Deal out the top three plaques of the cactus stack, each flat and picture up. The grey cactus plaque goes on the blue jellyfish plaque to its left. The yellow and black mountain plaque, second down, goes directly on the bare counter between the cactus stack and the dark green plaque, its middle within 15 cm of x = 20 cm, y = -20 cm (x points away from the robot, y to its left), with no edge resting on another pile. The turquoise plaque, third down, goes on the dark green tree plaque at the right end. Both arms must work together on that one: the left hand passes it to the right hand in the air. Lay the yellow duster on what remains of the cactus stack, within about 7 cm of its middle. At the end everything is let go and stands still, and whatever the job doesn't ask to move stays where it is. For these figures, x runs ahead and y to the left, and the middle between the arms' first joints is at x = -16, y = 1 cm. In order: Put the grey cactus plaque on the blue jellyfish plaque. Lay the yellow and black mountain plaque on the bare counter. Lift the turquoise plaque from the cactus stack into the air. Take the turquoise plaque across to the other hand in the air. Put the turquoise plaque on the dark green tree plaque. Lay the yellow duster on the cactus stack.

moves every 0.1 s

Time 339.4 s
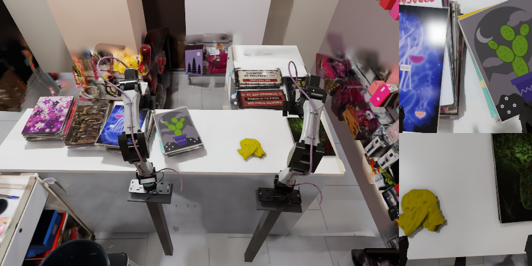C550 R610719464502588548600502493090 L433721475502589546600500496090

L511508501500500503500
L521516502500500505500
L539529503499499510500
L546535506501495513500
L553540509503492517500
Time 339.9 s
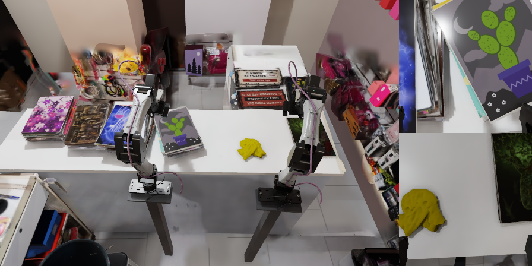C550 R610719464502588548600502493090 L448731474500591541599506487090

L553543513504489519500
L554545516505487520500
L554548518506486520500
L554547516507486520500
L555546515508487520500
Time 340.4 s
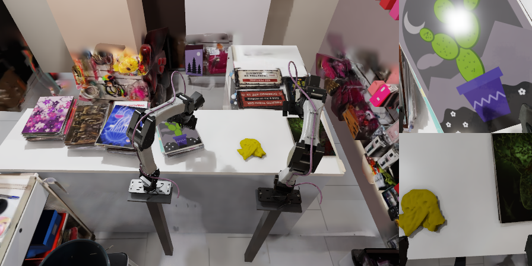C550 R610719464502588548600502493090 L478755477474589537593533487090

L554538516509489518500
L551532515509491517500
L536522510508492514500
L523516506506493513500
L505505502505494511500
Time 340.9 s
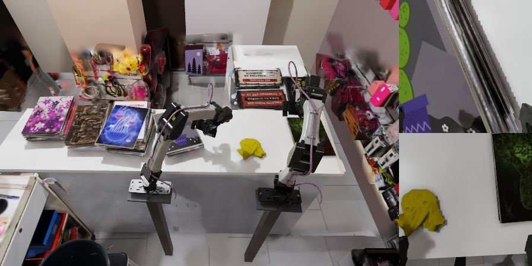C550 R610719464502588548600502493090 L500770481460583539588546493090

L495497502504496509500
L489494500503497508500
L490494500502499507500
L492495500501499506500
L492495501501500506500
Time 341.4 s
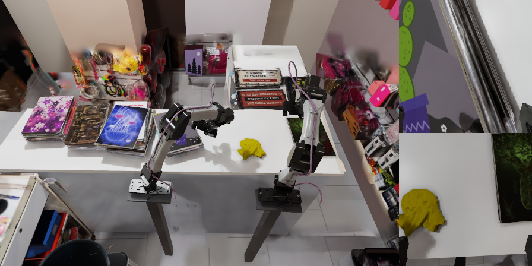C550 R610719464502588548600502493090 L500770481456580540587549498090

L494496500501500505500
L495499500500500504500
L497501500
hold
hold
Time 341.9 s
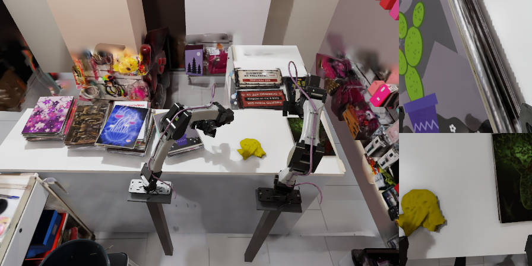C550 R610719464502588548600502493090 L498769481452578540585553498090

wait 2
L500514500
L498528500
L499545500
L500556500
L506547501
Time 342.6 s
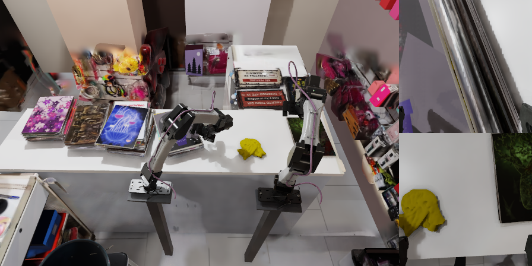C550 R610719464502588548600502493090 L497781481450577539583555497090

L510535501502500497500
L517519496503500496500
L523517488501499495500
L534516478500499494500
L543515469498498493500
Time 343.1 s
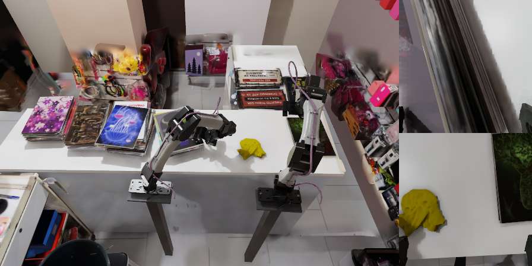C550 R610719464502588548600502493090 L502784479448573545581559498090

L544514463497498492500
L539514461495497493500
L524505466494500498500
L514496471493504502500
L502492474493513509500
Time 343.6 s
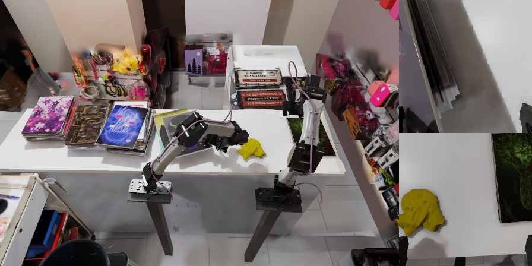C550 R610719464502588548600502493090 L515784469452574548582557493090

L494487477493522516500
L488488478493530521500
L487486480494535522500
L491484484495538521500
L495485487496539520500
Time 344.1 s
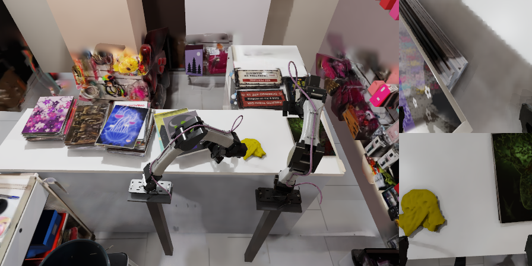C550 R610719464502588548600502493090 L511783459453566559554574460090

L497488494501536519500
L498491499506534519500
L500493506511526514500
L502493511514520510500
L505491511511512504500
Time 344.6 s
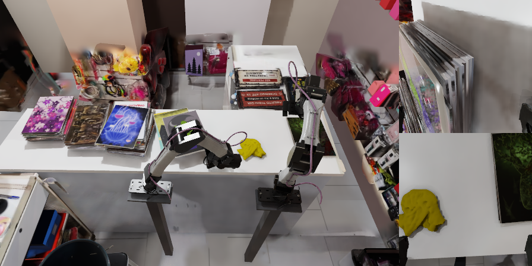C550 R610719464502588548600502493090 L508783458463551577518586452090

L506490508508507500500
L505490504504504498500
L502492502502503498500
L501493500
L500494500
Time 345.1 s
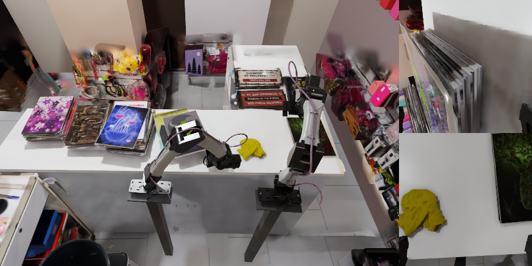C550 R610719464502588548600502493090 L509782459466548581516588455090

L500494500
L500496500
hold
hold
hold
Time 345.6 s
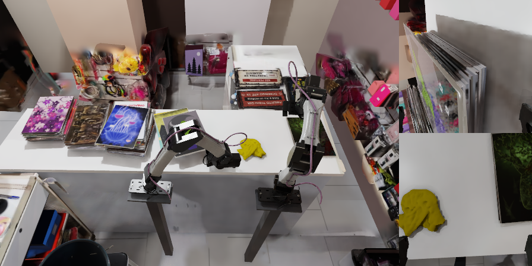C550 R610719464502588548600502493090 L509780460468548582517588455090

hold
L499500501504500502460
L499499502507500503460
L498499504510500504460
L497501505511499506460
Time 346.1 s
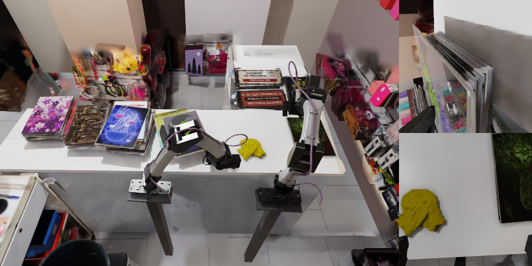C550 R610719464502588548600502493090 L509779460468544584516590460041

L497504504509499506460
L498504503506499505479
L499500501504500502491
L499499501502500501492
L498492500502504501492
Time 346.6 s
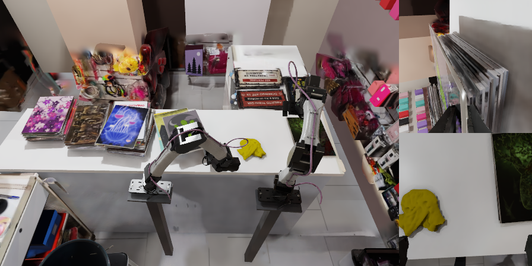C550 R610719464502588548600502493090 L509777461468533589511595469008

L496483500503508501493
L493474500504512501493
L495468501504515501493
L496475502504515501494
L498484503503515501495
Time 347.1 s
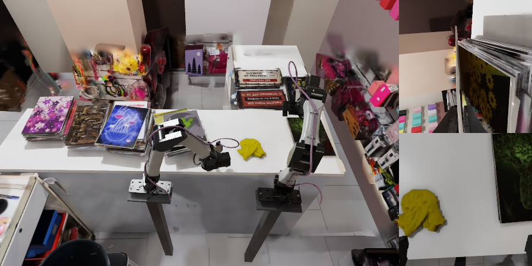C550 R610719464502588548600502493090 L501765461481524595504597476004

L500492504501515500500
L500495505501515499500
L501491506501518498497
L499488507501520496497
L500486508502521495497
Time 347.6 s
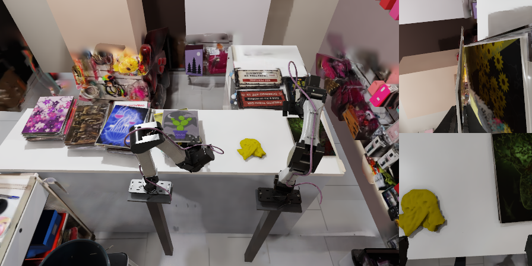C550 R610719464502588548600502493090 L492764461498522598494597478003

L502485507503522495497
L508486506503519494497
L512486505503516494497
L516485504503512493497
L515486504503508492497
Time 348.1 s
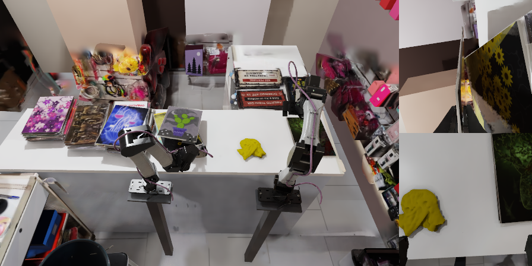C550 R610719464502588548600502493090 L489764462513522597489597480003

L513487503503505492497
L511488504502504492497
L509489503502503493497
L508491503502502493497
L507491503502502493497
